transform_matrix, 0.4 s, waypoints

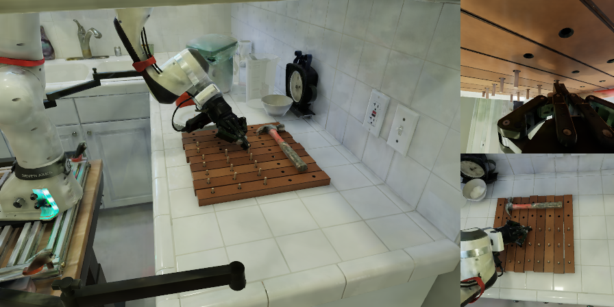R 570 -26 44, 47 -63 -62, 80 60 0, 4. Camera 344 -796 500, 19 83 -52, 97 -23 0
matrix: -0.371 0.800 0.471 0.570 0.491 0.600 -0.631 -0.026 -0.788 -0.003 -0.616 0.044; gripper: 0.004

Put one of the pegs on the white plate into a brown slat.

matrix: -0.375 0.799 0.471 0.562 0.495 0.602 -0.626 -0.024 -0.784 -0.001 -0.621 0.038; gripper: 0.000
